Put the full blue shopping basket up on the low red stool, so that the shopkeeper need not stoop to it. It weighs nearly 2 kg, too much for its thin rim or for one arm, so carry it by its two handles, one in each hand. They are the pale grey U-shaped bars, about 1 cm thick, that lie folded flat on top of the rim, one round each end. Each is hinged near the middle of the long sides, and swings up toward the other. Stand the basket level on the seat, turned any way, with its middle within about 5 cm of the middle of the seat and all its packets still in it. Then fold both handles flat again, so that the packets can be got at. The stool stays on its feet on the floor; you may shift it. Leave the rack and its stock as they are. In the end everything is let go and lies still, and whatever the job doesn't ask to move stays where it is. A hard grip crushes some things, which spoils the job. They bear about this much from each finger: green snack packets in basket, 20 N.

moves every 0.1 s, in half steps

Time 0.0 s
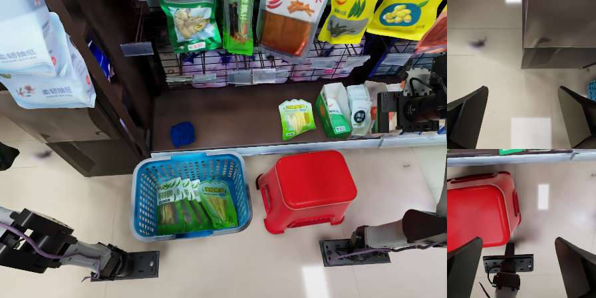C563 R611658348499587549600499503087 L347656330495555584600498507087

R480510499496498499500 L514510498494498499500
R460520497492496499500 L529520496488498498500
R418542494482494498500 L558540489474494497500
R394556490476496497500 L587544485466494496500
R373568486472500494500 L614544474458492497500
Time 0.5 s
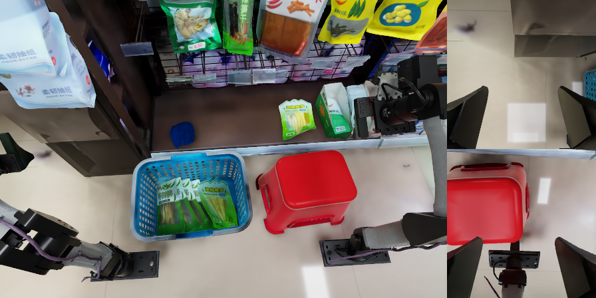C563 R596664347495591541599499513087 L354665330497566575600496507087

R367578483471504492500 L626548464454488498500
R365582481471508490491 L631562452446486495491
R366582479473512490491 L630572444442484495491
R366580479475514489483 L623576439442482497483
R364580474477514489488 L622578433442482499488
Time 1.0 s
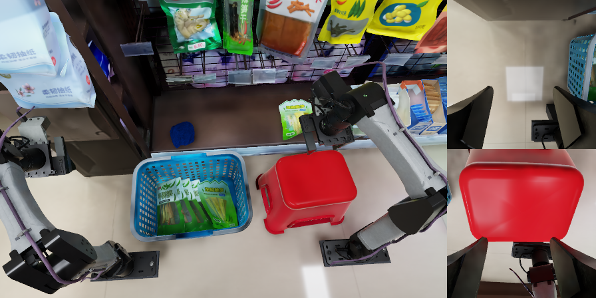C563 R566680342498598521598497520071 L380679327499586551600497507071

R365582469479516489482 L618576430445482501482
R363578468483516490489 L614574428447482503489
R363574468487516490486 L608574425449480508486
R361574468489516491492 L606574425450482510492
R372576463489516491494 L596572428456482512493
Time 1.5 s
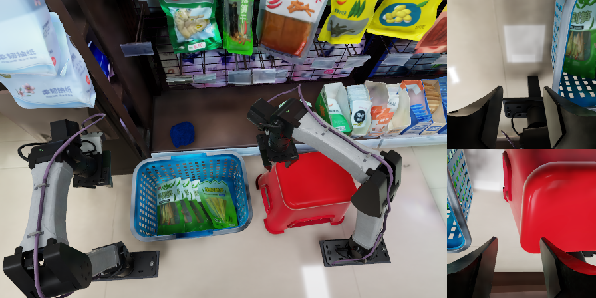C563 R537698335505599509598493520050 L406696319499598521600500505050

R382576461489516491500 L588568429460482513500
R402566463491516493500 L569558436466480514500
R416556465493516495500 L556552445472482515500
R439540470493514495500 L536542456476482513500
R453530474493512495500 L527534465480486512500
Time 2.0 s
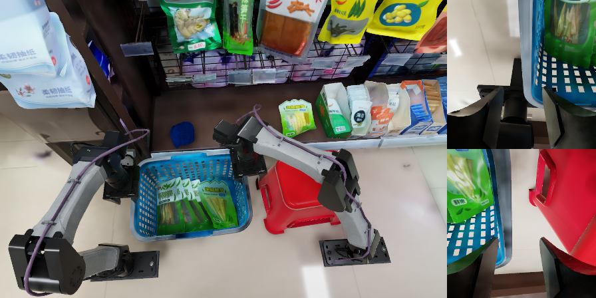C563 R518711329509599505598490516050 L421707310494600503600506507048

R471520478493510495500 L513522475489488511500
R485514478493508495500 L507516481491490509500
R497508479493506493500 L500508482493492507500
R502504482493506493500 L496506485493494507500
R502504482493504493500 L494504483495496507500
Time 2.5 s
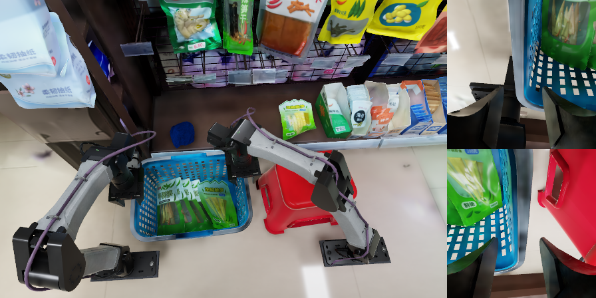C563 R514712329508600505599491513050 L423709310492600500599508511048

R507506481493504493500 L494504483495498507500
R507506481493502493500 L494502483493498507500
R507506481493502493500 L494502483493498505500
R506506483493502493500 L494500485495498505500
R510504487493502493500 L494500485494498503500
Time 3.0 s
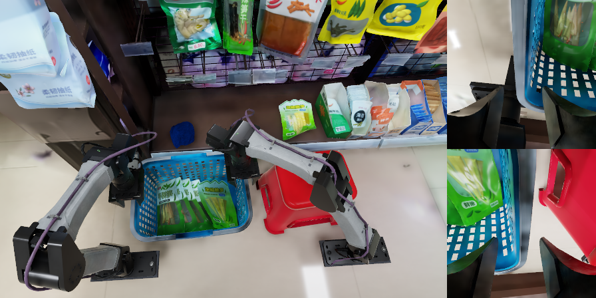C563 R514713328509599504599490512050 L423710309490600500599510512048

R509500491495500493500 L496498487
R509494495 L498498488
R506494499 L497498490
R504498499 L499498492
L499498494
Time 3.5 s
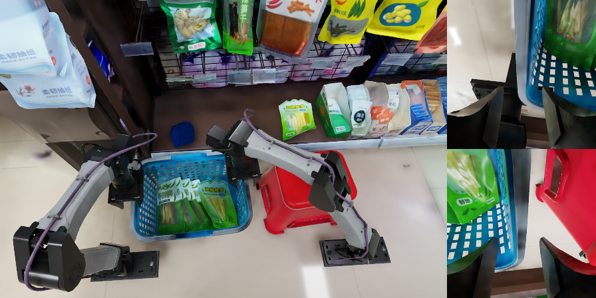C563 R515713326512599502599488512050 L422710308490599498599511512048

hold
hold
hold
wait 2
R499520494 L499530504502502500500
R500540488500500502500 L499560504
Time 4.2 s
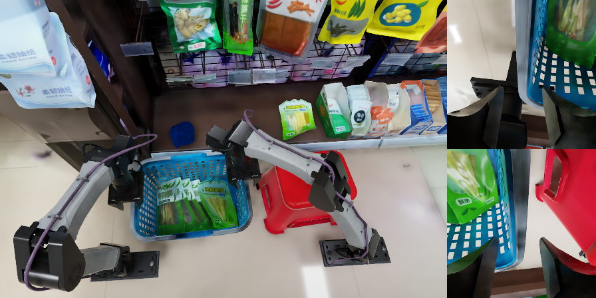C563 R516714326513599501598487512050 L422712306489599495599511511048

R500544486 L499562508
R481552493503502506500 L513568524510502499500
R457554505508502513500 L525570538514502498500
R445550507508504513493 L536562537514502498494
R441550503505502509493 L540548537514500498494
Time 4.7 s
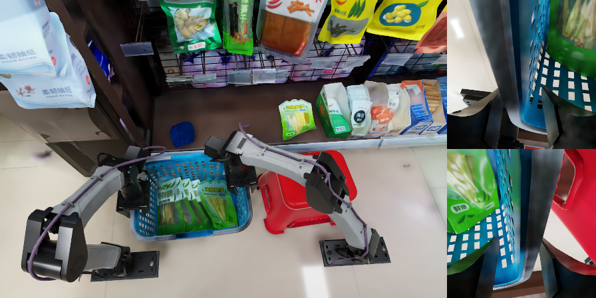C563 R514723323514599501598486513045 L424724304488599492599513509044

R453530502503504506491 L531518538516498498492
R459502507505504509495 L522498531514496498495
R459472507506502519491 L522474531513498490491
R455450506505502525493 L524450529514500484493
R451424506503502541490 L532422530515500466491
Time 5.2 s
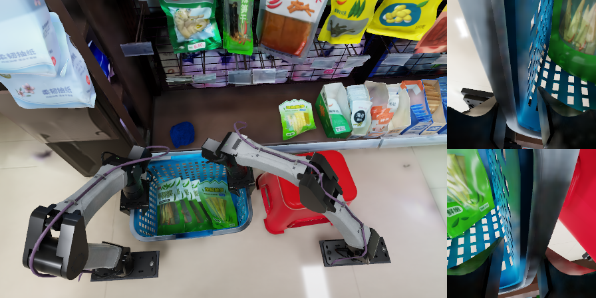C563 R515723323520598499597480512034 L424722305484598492598516511034

R445398505503502559493 L538400531519500448493
R444392513513502568493 L549398530526502439493
R443392521527500574500 L557404527532506438500
R440410529539502572500 L562418520534508438500
R441430537544504564500 L564426518536506438500
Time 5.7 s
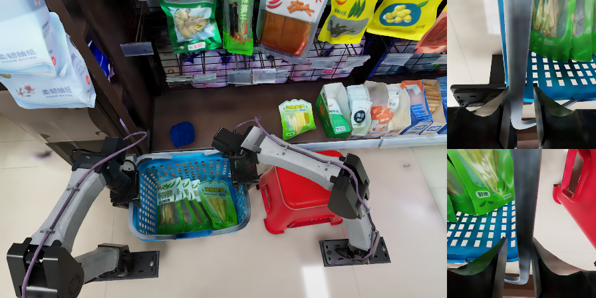C563 R512710323493600507599506511027 L427707307510599505598489515027

R442444543547508558500 L568434517536504436500
R440444547549510559500 L572436517537504434500
R435440552553514561500 L571444515537502434500
R428432559558518566500 L565452514536502438500
R423426563560522568500 L556458517538498440500
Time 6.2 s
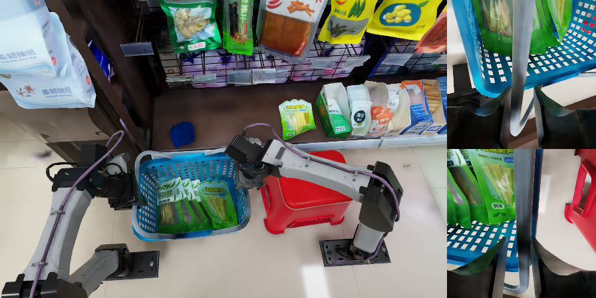C563 R512709324477594525597522510027 L435700306540589520588456517026

R419420568561524572500 L551456527542498441500
R416414572559526574500 L543460530544496443500
R414408572557526576500 L536460531543496449500
R417404566551524571500 L530462530540500459500
R426402561548524569494 L526462530540498459495
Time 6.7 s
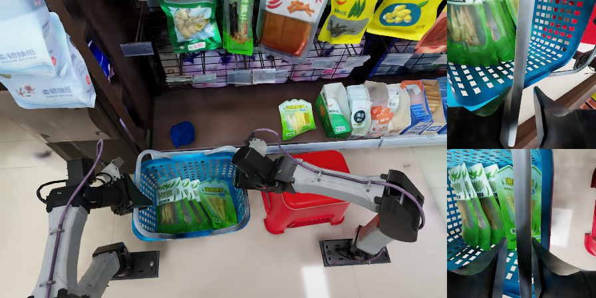C563 R507708329462579547592539508026 L440697306560572535572432518025

R442406557546526566494 L523464527540496457495
R459414551543524558493 L519466525537496460493
R468416546539524553500 L517462524537498466500
R471412541532518547500 L515462524531502476500
R469412536527514542500 L511466524528504483500
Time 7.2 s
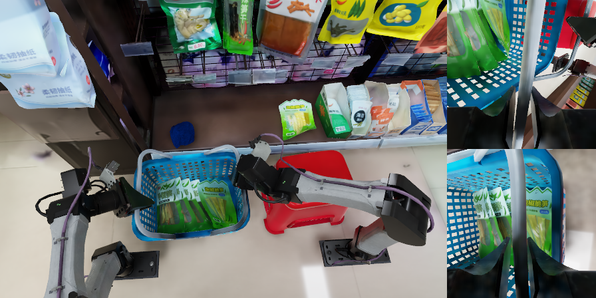C563 R505708333456567560586551506019 L442697306568558544558420516018

R470414532521510537500 L507470521526506489500
R472418527520510535500 L505472521523504493500
R473422525518508533500 L504476519521504495500
R475424523518508533500 L504476519521504495500
R477432521517506528500 L504478517519504496500
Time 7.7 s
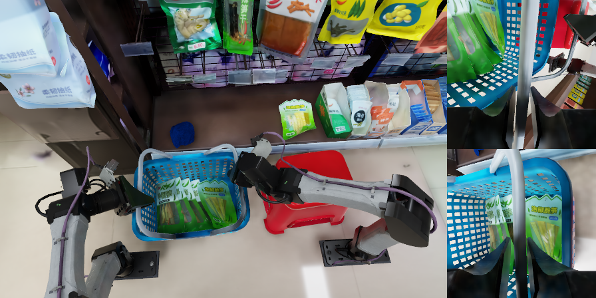C563 R503702335453560564582557507019 L442695308571554546555418512018

R482446516513504522500 L502484512516502498500
R486466512510502515500 L501490508510502499500
R491484507505502509500 L499494504
R494494503
R496498501
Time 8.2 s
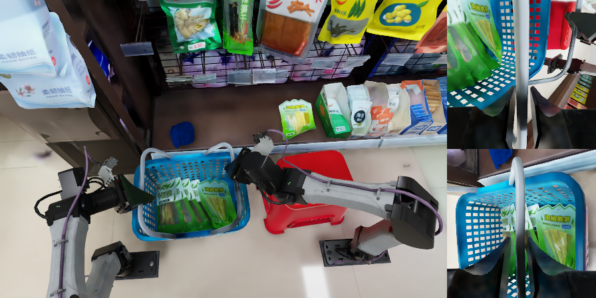C563 R501697336450553568577563508019 L443693309572550548555416506018

hold
hold
hold
hold
R500502498500498500482 L500502500500500500482
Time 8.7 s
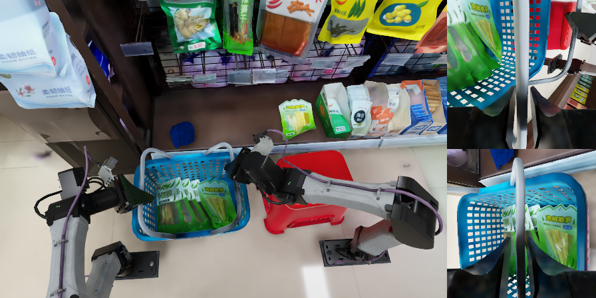C563 R501697337449553568577563508014 L443693309572550549555416506016

R500502498500498500482 L500500500500500500482
R500502500500498500492 L500500500500500500488
R504508501499500496492 L500502500500500500488
R504508499499500496492 L500500500500500500488
R508480513504506501492 L503480504504500499490
R515452528509510505492 L505460507509502495490
R523412539513514510492 L511424509513502492490
R528370546517518512492 L518390514516504488490
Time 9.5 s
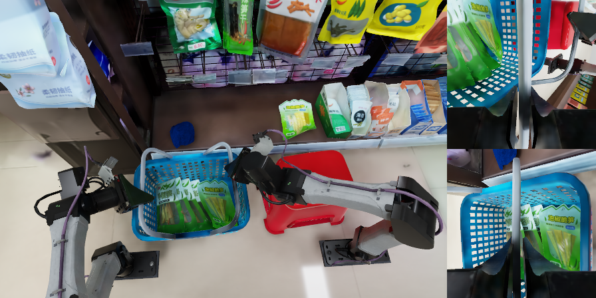C563 R500696336448552568576565508009 L443692309571551548555417506013

R541326554520520517492 L528348516520504484490
R555288561523522521492 L538314517523506477490
R567272563523522523492 L544298516526506473490
R571270562523522523492 L549294510524506471490
R572278554521520523492 L552298503520508466490
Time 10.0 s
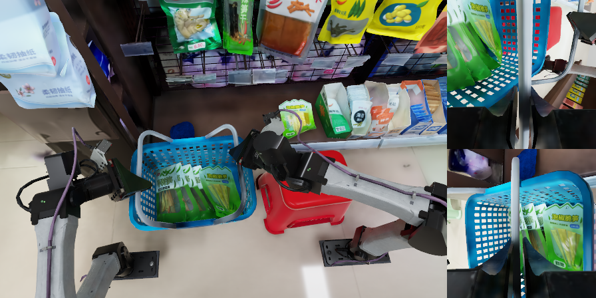C563 R505671340447548570573567509009 L447670313572547551554416501013

R571286545517518524492 L551298496516508466490
R570290539517518526493 L552296491517510464490
R570284535517518528493 L550290484517510464490
R574282534519516529493 L555288481521510464490
R578280534520516529493 L559286481525512465490
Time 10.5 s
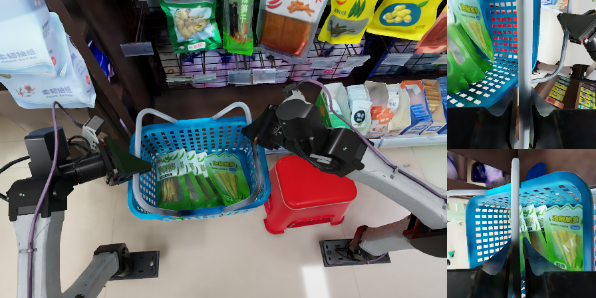C563 R513647342447547570572569508009 L453644315576540551545411501014

R588290538521516527493 L567288482526510467490
R591302542521516525493 L572288487528510467490
R603332549522516521493 L583296495531506466490
R612358553522516517493 L591302500537504462490
R624388552523516513493 L600312503540502459490
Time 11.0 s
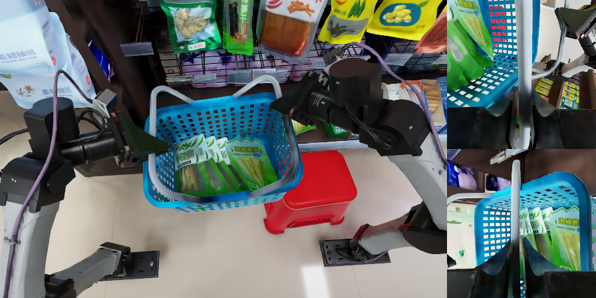C563 R529626346446546571570571507009 L469625317581536547539408502014

R632402553525516509493 L602310503542502455490
R637414550527518508493 L600310503547500452490
R644414541531518508493 L599298499552502444490
R653410532535518507493 L596284490556502439490
R658412526538520505493 L595268484557504433490
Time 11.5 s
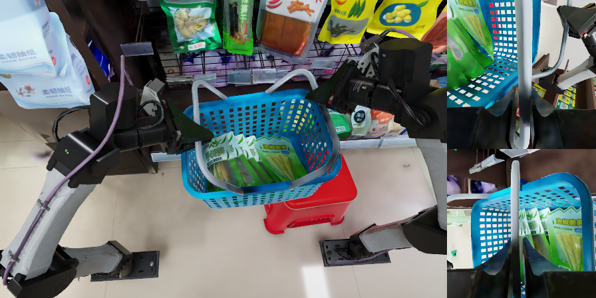C563 R552626352450551570573568503009 L493626324581539544540409506014

R660424523538518499493 L591260479555504430490
R658442526535518492493 L583258478552502428490
R656460526532514488493 L578258474548500427490
R656470528528512483493 L572256471546498425490
R656482524527510481493 L565258466544498427490
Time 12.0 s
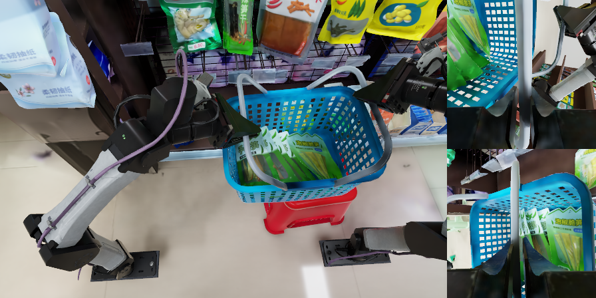C563 R579625352453550573573568501009 L518625326584535541537407503014

R659490520527508479493 L559256465542498425490
R651500519525506479493 L545260463542496427490
R642510522523502477493 L535260464540494424490
R623520530521498477492 L516266468540490426490
R615530533521498477493 L506268472537490428490
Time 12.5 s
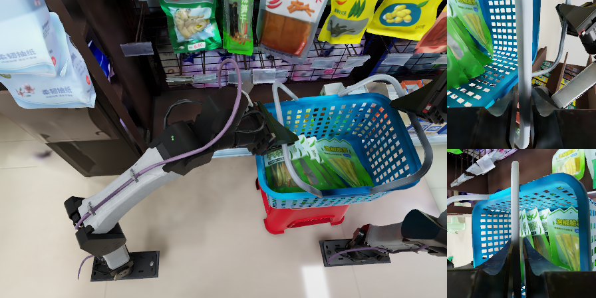C563 R600629348454549574573568500009 L538630323585537538539408503014

R598532535521498477493 L491270477537490428490
R590536534521500477493 L484272484539490430490
R572532534521500478493 L473280488537490432490
R562530534521502477492 L469292492536490436490
R551524529519502476492 L476326499533490446490
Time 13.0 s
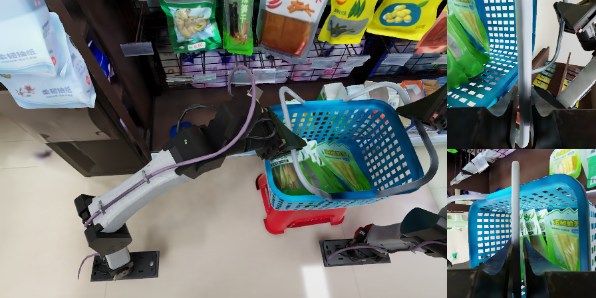C563 R606635348450546574570572502009 L542632322584538538540408503013

R541526523513502475492 L488360502528490455490
R530532516505500480492 L497408508522490469490
R521538511498498488492 L508456513514490482490
R514540504491496491492 L512492518511490491490
R508544499487496494492 L515526522506490501490
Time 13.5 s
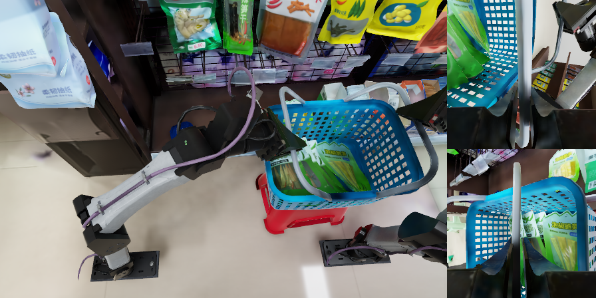C563 R606636348451544575571571505009 L542633322585537538539408502013

R510544499487496494492 L515524524506490501490
R512544500487496494492 L513524524506490501490
R508538499487496494514 L517516524506490501514
R502532500487496494514 L519508525506490501509
R500530500486496496512 L519508525506490501508
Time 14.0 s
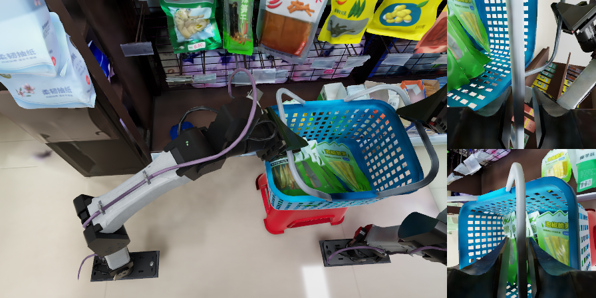C563 R608638348454548575574567503021 L542634322584538538540408502023

R494520499488496502500 L516500520506490501500
R494516497489496507500 L508490515506490499500
R492514497491496507500 L506484515508490497500
R490512497491494509500 L506486513508492497500
R490512497491494509500 L506490513506492497500
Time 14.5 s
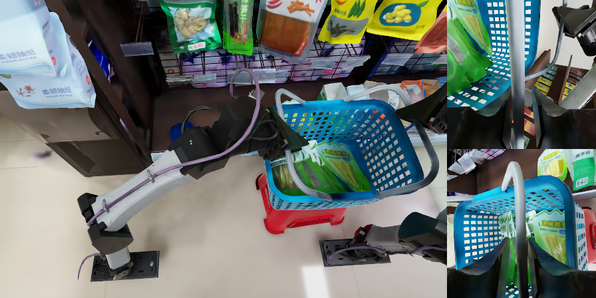C563 R608639348455550574575566501022 L543635324583538540540409503023

R490510499493494509500 L507490511506494497500
R492504499495496507500 L507492507504496497500
R492498497 L507492505
R492494497 L506492501
R494494499 L506490501
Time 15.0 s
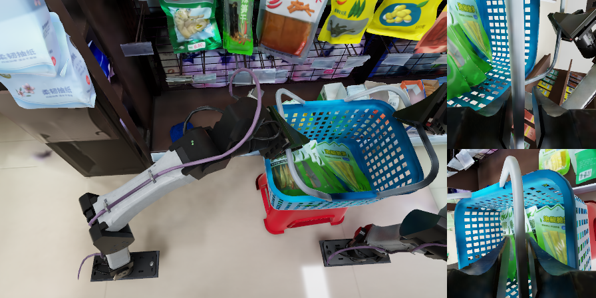C563 R608641348453552572573568499022 L543635325582538543540409503023

R496494499 L504490501
R496494499 L502494500
R496494499
R498494500
R498496500
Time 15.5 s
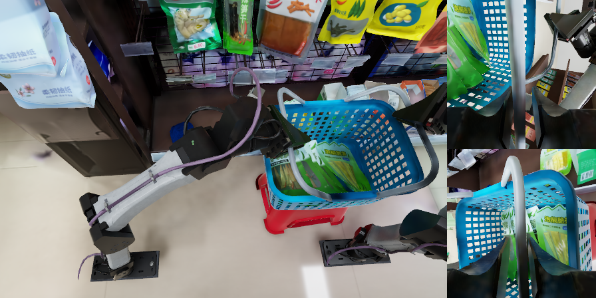C563 R607640348452551572573568500022 L544634325583536543539408502023

hold
hold
hold
R512506502502496498500 L478510497501496508500
R524514505503492494500 L458520495500492516500
R535526509501492492510 L436536494499494524509
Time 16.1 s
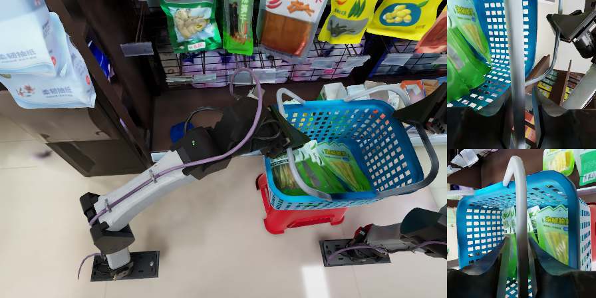C563 R608641348450550571573569503024 L543636325582538544541409502024

R545536510499496490510 L414546491496494530509
R547542508500498488509 L405546490496496532509
R547544508498500488500 L405546490498496532500
R544542506498500488500 L412544493498496528500
R541538507498500486500 L418546492496498528500
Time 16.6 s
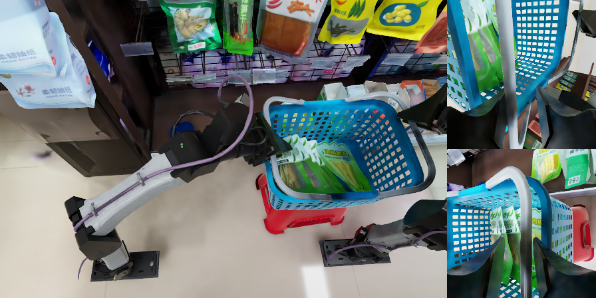C563 R614645350451552570576565505034 L533644324575550544554416502034

R543520508500502482500 L422526492497496522500
R545504508505506478500 L420502492498496516500
R540454505516510470528 L423454486500496502528
R534410502527512463528 L428412481501494492528
R526424501520510468518 L442424480501496492517
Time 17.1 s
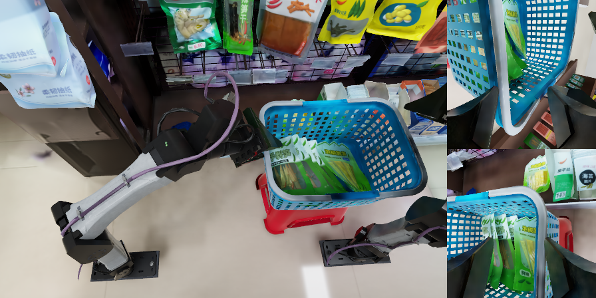C563 R617636352457548577584553513061 L525641325573551546556418502061

R520466499507510481500 L456442480499498494500
R522512499493510495500 L462474483
R524526501488510498500 L468492486494498503500
R526524501490510497500 L470492486494498501500
R524522501490510497500 L472490486494498501500
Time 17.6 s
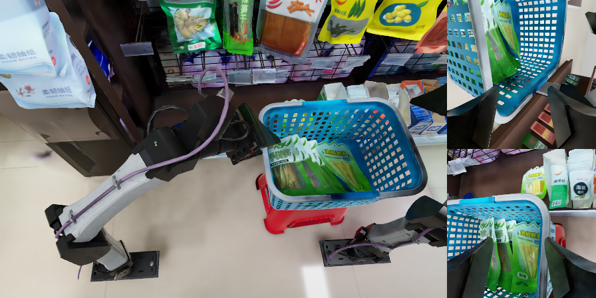C563 R618632351460547579586550514062 L523637324573549547555417502061

R522520503490508497500 L474488487
R516516502494506497500 L479490489
R510510501 L489492493
R504502499 L496496498
R500494500
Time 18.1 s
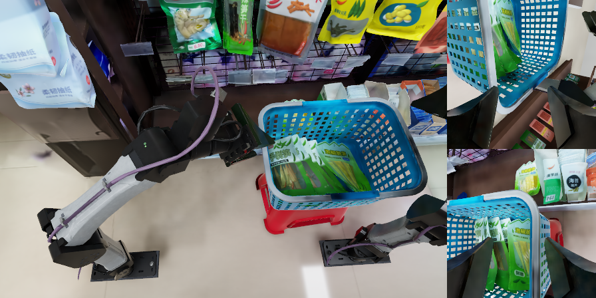C563 R620636352463551578586550508062 L520636322573551546555417504061

R498492500
R498492500
R498492500
R498492500
R498492500
R498492500
R498492500
R498492500
R498492500
R498494500
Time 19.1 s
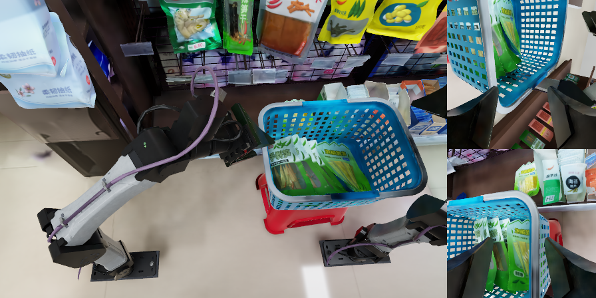C563 R621635352463551578587549509062 L520636322573551546555417504061

R496494498
R496494498
R498496500
hold
hold
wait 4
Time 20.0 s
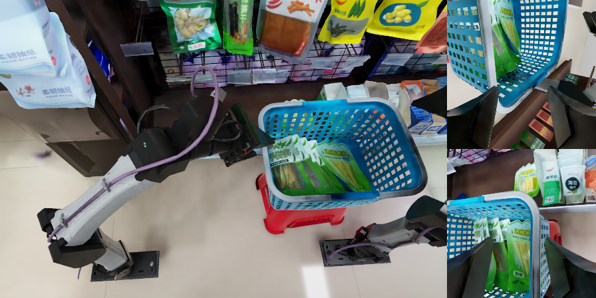C563 R620635351464550579587548509062 L520636322573550546555417504061

hold
hold
hold
hold
hold
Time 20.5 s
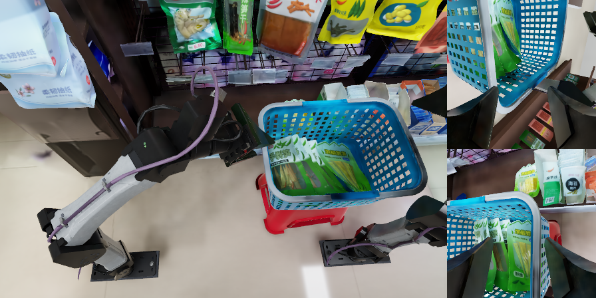C563 R620634351464550579587548510062 L520636322573550546555417504061

hold
hold
hold
hold
hold
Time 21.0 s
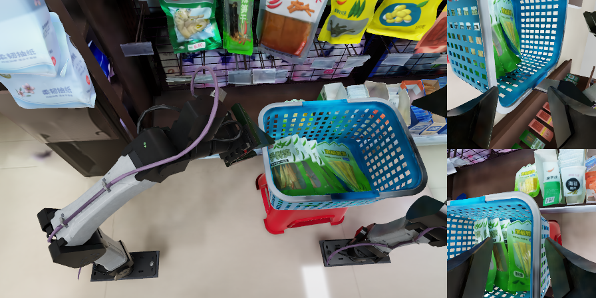C563 R620634351463550579587548510062 L520636322573550546555417504061

done
